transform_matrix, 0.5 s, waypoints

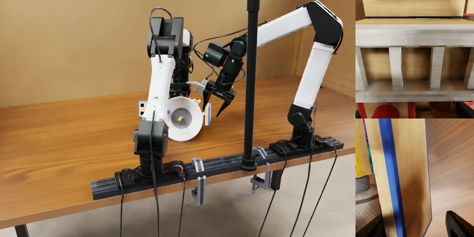R 197 -18 104, 12 35 -93, -60 -72 -34, 50. L 315 57 83, -25 11 -96, -83 48 28, 63. Camera -722 420 517, 87 -30 -40, -33 -95 -1
right matrix: 0.791 -0.600 0.115 0.197 -0.598 -0.723 0.345 -0.018 -0.124 -0.342 -0.931 0.104; gripper: 0.050
left matrix: -0.488 -0.835 -0.255 0.315 -0.872 0.475 0.115 0.057 0.025 0.278 -0.960 0.083; gripper: 0.063

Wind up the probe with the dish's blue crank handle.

right matrix: 0.964 -0.265 0.010 0.202 -0.242 -0.863 0.443 -0.058 -0.109 -0.429 -0.897 0.099
left matrix: -0.485 -0.829 -0.279 0.311 -0.874 0.468 0.129 0.060 0.024 0.307 -0.952 0.073; gripper: 0.023
